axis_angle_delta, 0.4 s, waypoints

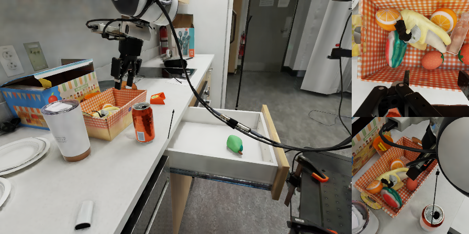R 795 83 348, 23 22 -95, 24 -96 -17, 68. Camera 301 501 547, 49 -73 -47, -84 -54 -3

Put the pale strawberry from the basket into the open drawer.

position: 2.1 0.7 -10.1; rotation: -0.89 0.45 -0.01 12.8; gripper: 6.8
